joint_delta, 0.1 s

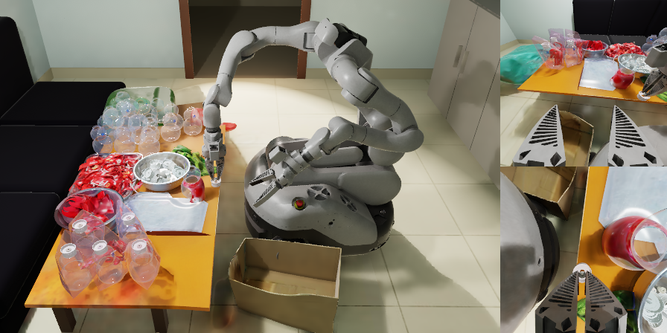R joints 41 -11 -119 -82 57 -55 33, 474 -18 333, -1 0 -100, 100 1 -1, 15. L joints 107 -1 -12 -168 -6 62 -8, 334 268 450, 75 0 -66, 0 -100 0, 118. Camera 482 1571 1470, -8 -82 -56, -99 10 0

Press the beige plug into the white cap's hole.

R490504498509496505497494
